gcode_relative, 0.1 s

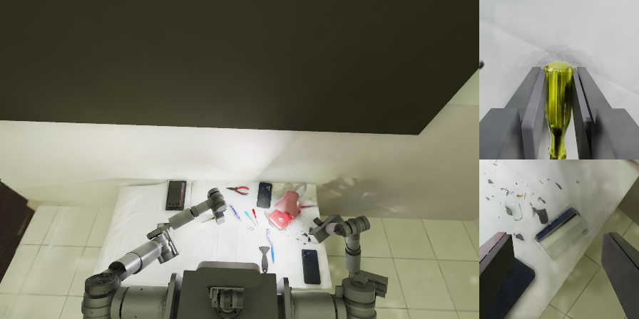R 382 -406 192, 36 5 -93, 59 -79 18, 45. L 491 102 25, 1 0 -100, -91 -41 -1, 12. Camera -80 -19 1435, 57 0 -82, 3 -100 2

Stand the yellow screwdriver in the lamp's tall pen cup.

T1 G91 G1 X1.1 Y17.8 Z-12.4 A4.5 B-3.6 C-2.2 S34.8
T2 G91 G1 X-0.9 Y-7.5 Z14.9 A-4.8 B-1.2 C0.0 S0.0
